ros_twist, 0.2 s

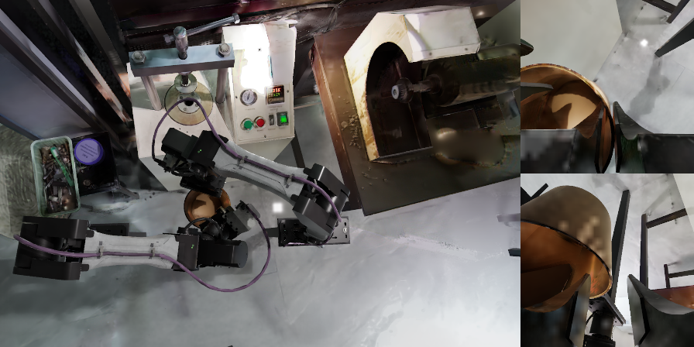R 124 -33 77, -15 6 -99, 93 -33 -16, 39. L 45 -51 51, 54 -46 -70, -76 -63 -16, 8. Camera 1 -7 1027, 16 -14 -98, -4 -99 14

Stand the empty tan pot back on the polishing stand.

right_twist: {linear: {x: -0.002, y: 0.002, z: -0.029}, angular: {x: 0.00, y: 0.00, z: 0.00}}
right_gripper: {position: 0.039}
left_twist: {linear: {x: 0.000, y: 0.000, z: 0.000}, angular: {x: 0.00, y: 0.00, z: 0.00}}
left_gripper: {position: 0.000}
